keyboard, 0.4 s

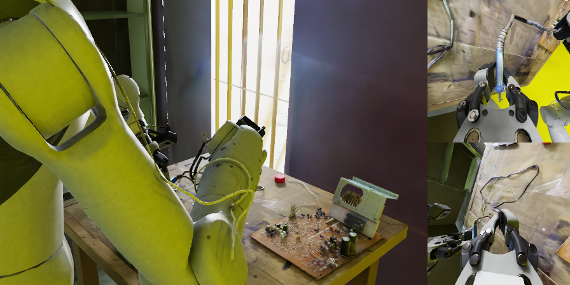R 23 448 943, -8 57 81, 78 55 -31, 4. L -120 473 915, 45 88 -16, 78 -47 -41, 13. Camera 553, 0 36 93, 100 0 0

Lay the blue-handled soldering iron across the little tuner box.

R> a7 f25 s6 x4 L> a8 f21 s5 k2 j2 x13
